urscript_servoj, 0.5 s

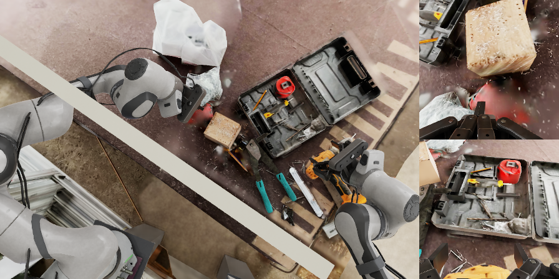R joints 84 -75 -104 -130 -58 144 -47, 573 -288 112, 35 55 -76, 86 -52 2, 88. L joints -109 -68 109 -123 57 140 76, 577 150 62, 10 -47 -88, -94 25 -24, 0. Camera 292 2 1257, 16 6 -99, 36 -93 0
servoj([1.4669, -1.3098, -1.8123, -2.2659, -1.0123, 2.5117, -0.8216]) # right
rq_move(1) # right
servoj([-1.9101, -1.1830, 1.9010, -2.1433, 0.9961, 2.4433, 1.3231]) # left
rq_move(255) # left

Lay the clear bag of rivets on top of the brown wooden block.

servoj([1.4103, -1.3417, -1.7918, -2.3030, -0.9661, 2.4509, -0.8855]) # right
rq_move(0) # right
servoj([-1.9094, -1.1791, 1.9017, -2.1444, 0.9962, 2.4442, 1.3217]) # left
rq_move(254) # left
